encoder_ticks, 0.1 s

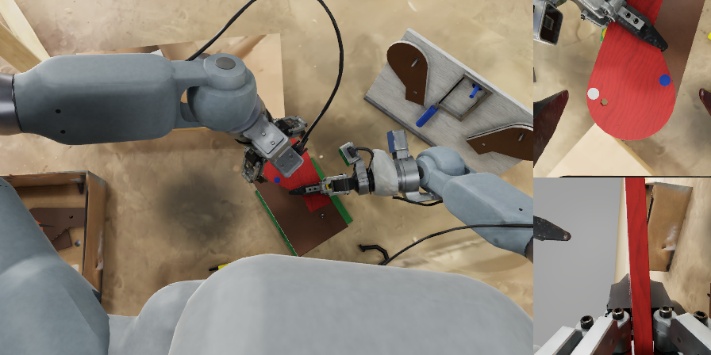R joints -32 49 -50 69 81 -33 -66, 270 2 236, -25 96 -8, 19 -4 -98, 8. L joints -18 -44 75 -116 -11 24 53, 314 26 306, -7 -34 -94, -77 62 -17, 100. Camera 103 41 1190, 20 2 -98, 11 -99 0
1685,2605,1484,2834,2972,1667,1298,8,1842,1548,2900,723,1925,2322,2648,100

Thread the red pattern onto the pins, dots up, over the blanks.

1687,2605,1481,2829,2973,1671,1296,0,1842,1548,2900,723,1925,2323,2649,101
